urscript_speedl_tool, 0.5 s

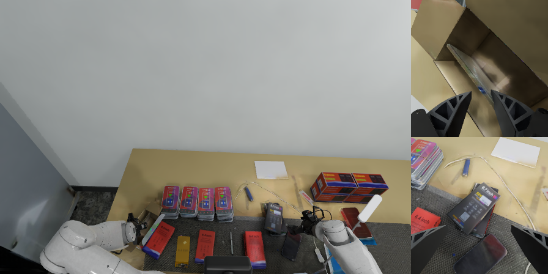R 482 1095 426, -22 82 53, 92 0 39, 89. L -334 1192 441, -1 89 47, 27 45 -85, 36. Camera 1292, 2 74 68, 100 -2 0

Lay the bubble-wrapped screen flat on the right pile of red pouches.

speedl(in_tool([0.000, 0.000, 0.000, 0.00, 0.00, 0.00]), a=5) # right
rq_move(1) # right
speedl(in_tool([0.000, 0.001, 0.018, -0.15, -0.11, -0.71]), a=5) # left
rq_move(156) # left
